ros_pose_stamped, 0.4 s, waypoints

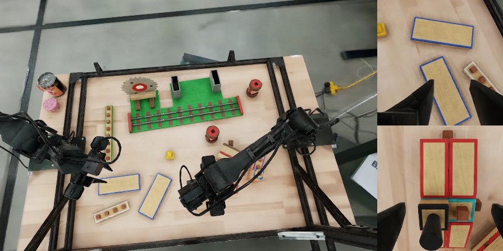R -191 -88 100, 0 -1 -100, 100 4 0, 79. L -135 246 189, -27 -45 -85, -92 39 9, 33. Camera -261 -15 890, 36 -2 -93, -9 -100 -2
right_pose: {position: {x: -0.1909, y: -0.0877, z: 0.0996}, orientation: {x: 0.691, y: 0.723, z: -0.003, w: 0.002}}
right_gripper: {position: 0.0787}
left_pose: {position: {x: -0.1346, y: 0.2463, z: 0.1888}, orientation: {x: 0.539, y: -0.797, z: 0.114, w: 0.248}}
left_gripper: {position: 0.0335}

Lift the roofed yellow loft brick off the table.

right_pose: {position: {x: -0.1908, y: -0.0869, z: 0.0573}, orientation: {x: 0.688, y: 0.726, z: -0.003, w: 0.002}}
right_gripper: {position: 0.0756}
left_pose: {position: {x: -0.1344, y: 0.2458, z: 0.1886}, orientation: {x: 0.540, y: -0.796, z: 0.113, w: 0.248}}
left_gripper: {position: 0.0336}
